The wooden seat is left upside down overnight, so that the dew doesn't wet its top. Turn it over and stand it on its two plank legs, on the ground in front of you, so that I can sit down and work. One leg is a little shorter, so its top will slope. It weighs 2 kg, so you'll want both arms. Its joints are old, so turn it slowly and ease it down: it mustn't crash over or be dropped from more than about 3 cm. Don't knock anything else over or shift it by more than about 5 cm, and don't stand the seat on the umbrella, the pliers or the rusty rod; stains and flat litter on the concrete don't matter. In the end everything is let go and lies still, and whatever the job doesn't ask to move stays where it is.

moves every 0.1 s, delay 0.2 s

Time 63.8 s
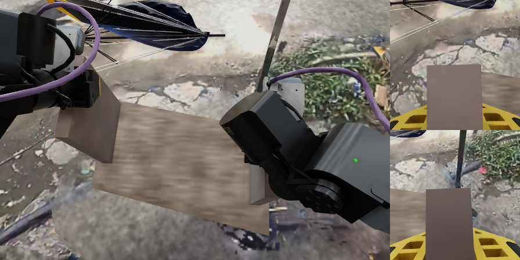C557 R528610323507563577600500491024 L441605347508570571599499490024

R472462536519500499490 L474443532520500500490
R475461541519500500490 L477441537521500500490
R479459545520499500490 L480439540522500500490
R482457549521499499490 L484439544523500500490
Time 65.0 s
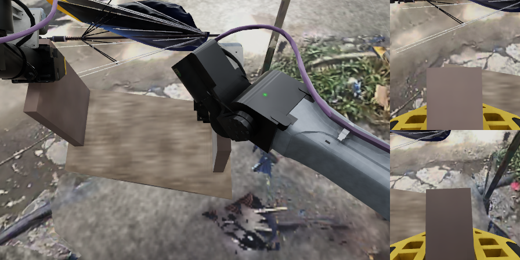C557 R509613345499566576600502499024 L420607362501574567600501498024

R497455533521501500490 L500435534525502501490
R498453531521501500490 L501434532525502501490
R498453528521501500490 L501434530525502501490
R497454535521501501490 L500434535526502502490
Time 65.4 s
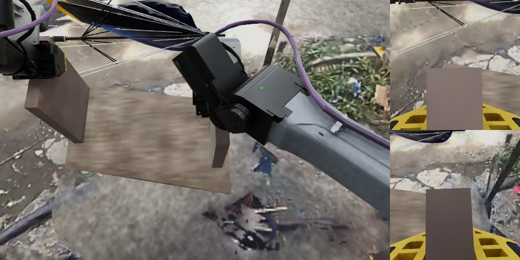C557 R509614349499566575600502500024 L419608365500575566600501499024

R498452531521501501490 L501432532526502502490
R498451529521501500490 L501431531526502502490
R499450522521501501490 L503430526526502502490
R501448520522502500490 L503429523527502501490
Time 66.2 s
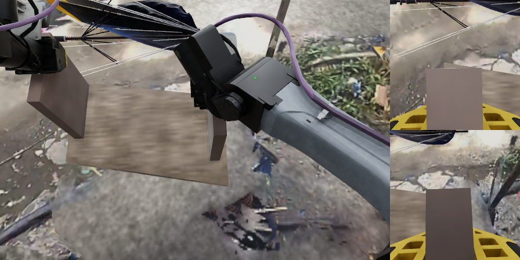C557 R508615354498565576600502502024 L418609369499575566600501500024

R501483525517501500490 L501467528522502502490
R501492520513501500490 L502477524518502502490
R500506514510501501490 L502492518515502502490
R501513509508502501490 L502502514512502502490
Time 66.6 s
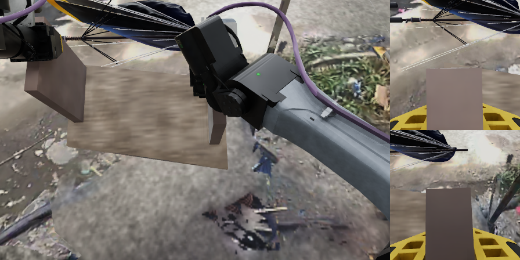C557 R507609359497557582600502502024 L418602373499568574600501500024

R501516507507501501490 L502506512512502502490
R501507505507501501490 L502495510512502502490
R500499506509501501490 L501486509514501502490
R500494506510501501490 L501479509515501502490
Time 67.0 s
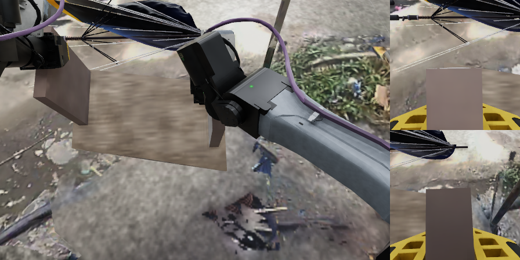C557 R508618360498558582600501502024 L418610374500569573600500500024

R500497506510501501490 L501482509515501502490
R501500506509502501490 L501486511515502503490
R501502507508502501490 L502488513514502503490
R501505507508502501490 L502492514513502503490
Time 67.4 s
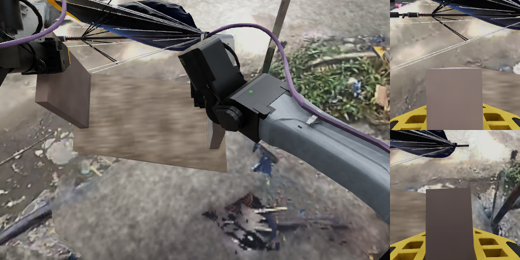C557 R507619360497557582600501503024 L418611373499568573600500501024

R501508507507502501490 L502495515513503503490
R501510507507503501490 L502497516512503503490
R501509508507503501490 L502497517512503503490
R501509508506503501490 L502498518511503503490
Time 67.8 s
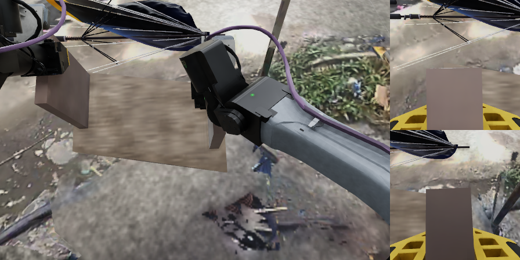C557 R507618359496556583600501504024 L418611372498566575600501502024

R501510508506503501490 L502498518511503503490
R501509508506503501490 L502498518511503502490
R500509508506503501490 L502498518511503502490
R500509509506503501490 L502498519511503502490
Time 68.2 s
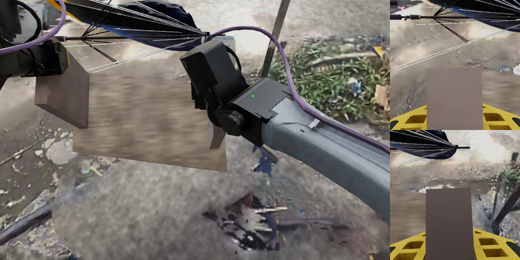C557 R508619359496556583600502504024 L418610372498566575600501502024

R499508510506503500490 L502499519511503502490
R498508510506503500490 L502499519510503502490
R498508510506503500490 L502499519510503502490
R498508510506503500490 L502499519510503502490
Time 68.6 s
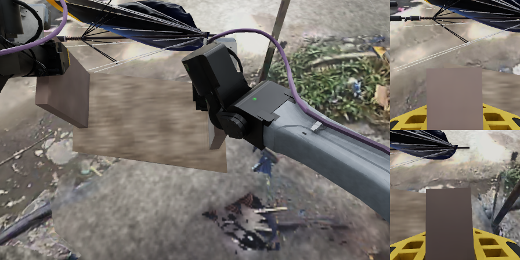C557 R508619359496555583600502503024 L418610371498566575600501501024

R498508510506503500490 L502499519510503502490
R498507510506503500490 L502499519510503502490
R498507510506503500490 L502499519510503502490
R498510510505503500490 L501502518509503502490
R498512509504503500490 L501505517508503502490
R498512509503503500490 L502506517507503501490
R498514508503503500490 L502508516506503501490
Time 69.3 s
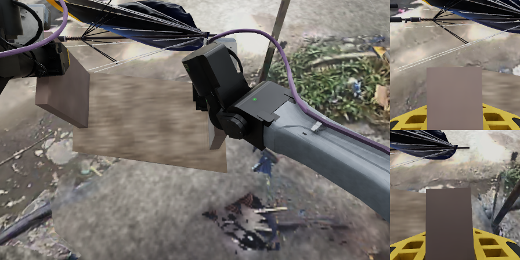C557 R508619359496555583600502503024 L418610371498565576600501501024

R498516507502503500490 L502511515505503501490
R498517507502503500490 L502512515504503501490
R498516507502503500490 L502512515504503501490
R498516507502503500490 L502512515504503501490
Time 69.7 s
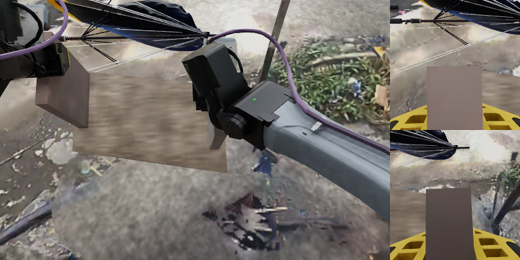C557 R508619359496555583600502503024 L418610371498564577600501501024

R498516507502503500490 L501512515504503501490
R498516507 L501512515504503501490
R498516507502502500490 L502512515503503501490
R498516507 L501512515503503501490
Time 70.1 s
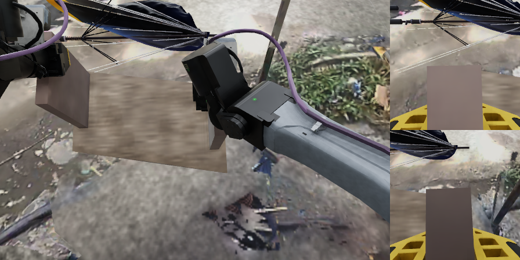C557 R508619359496555583600502503024 L418610372498563577600501501024

R498516507 L501512515503503501490
R498516507 L501512514503503501490
R498516508 L501512514503503501490
R498516507 L501512514503503501490
R498516507 L501512514503503501490
R498516508 L501512514503503501490
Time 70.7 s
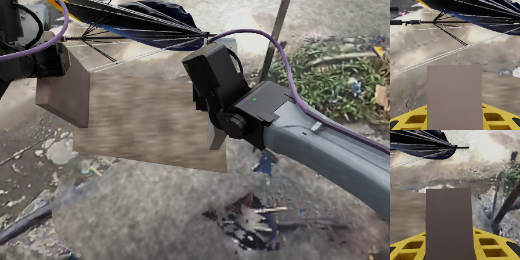C557 R508619358496555583600502503024 L418610372498563578600502501024

R498516508 L501512513503503501490
R498516508 L501512513503503501490
R498516508 L501512513502503501490
R498516508 L501512513502502501490
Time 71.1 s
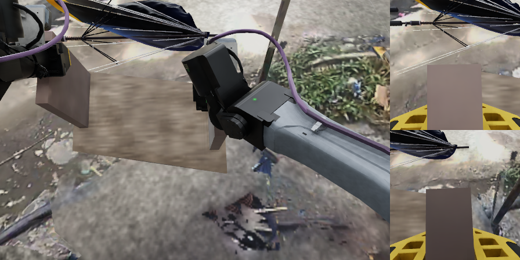C557 R508619358496555583600502503024 L419610372498563578600502501024

R498516508 L501512513502502501490
R498516508 L501512513502503501490
R497515504501502499506 L500511509501502501506
R496514501500502499500 L499510506500502500500
R495513493497502498500 L498509497497502500500
R494513485494502497500 L496509487494502499500
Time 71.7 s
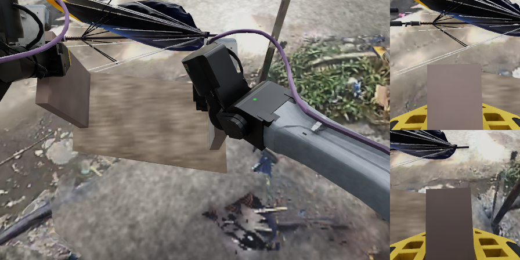C557 R508619358496555583600502503024 L419610372498562578600502501024

R493511477491502497500 L494508477491502498500
R492511469487501496500 L493506466488502497500
R492511464484500496500 L492505456484501497500
R492511460481499496500 L492502447482500497500
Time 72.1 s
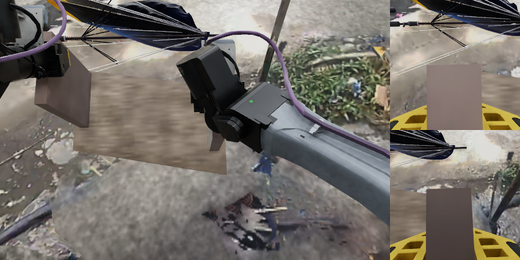C557 R508618356499555583600500501024 L418610372501563578600500498024

R493512457480499496500 L493498442482499497500
R495511457480500496500 L494494441483500497500
R497510457481501496500 L496489442485500497500
R499509459483502496500 L498484444488501496500
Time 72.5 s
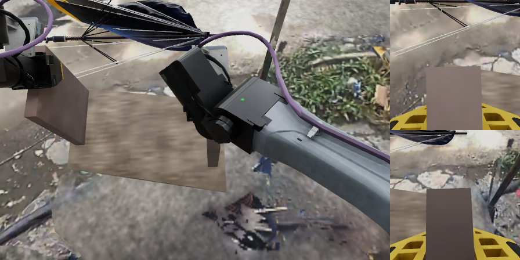C557 R505618347501564577600498501024 L415614363503573568600497499024

R501507460485502495500 L500479445490502496500
R503507461486503495500 L502476447493503495500
R505507463487504494500 L504475449494503495500
R507509465488505494500 L506476452495504495500
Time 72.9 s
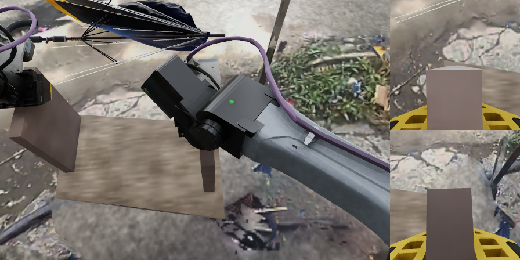C557 R501618337500573569600497503024 L411618351503583555600496501024

R511511470488505493500 L509478457496504494500
R513514474489505492500 L511481461496504493500
R515514477489505491500 L513483464497504492500
R516515479489505491500 L514484465497505492500
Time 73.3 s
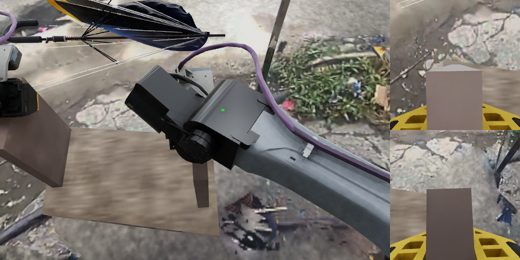C557 R498617329499576565600498504024 L408616343502586551600497502024

R517516480489505491500 L515485466497505492500
R518516480489506490500 L517485467497505492500
R519517480489506490500 L518487467497505491500
R519517480489505490500 L518488466496505491500
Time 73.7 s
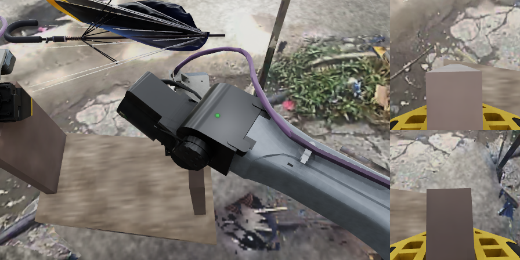C557 R496616326499577564600498504024 L406615339501587549600497501024

R520518481489505490500 L518489467496505490500
R521518484490505489500 L519489469497505490500
R521517486490505489500 L520488472497504490500
R521517487490505489500 L521488474498504491500
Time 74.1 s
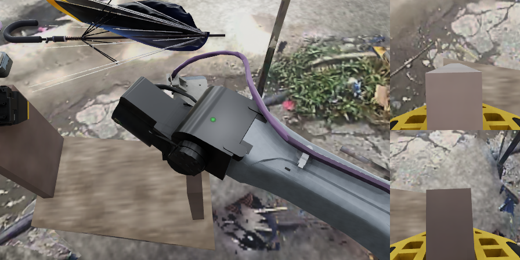C557 R495616323499577563600499503024 L406615337502588548600497501024

R521517488490505490500 L521487475498504491500
R521517488490505490500 L521487476498504491500
R521517488491504490500 L520489476498504491500
R520517490492504490500 L519492479497504491500
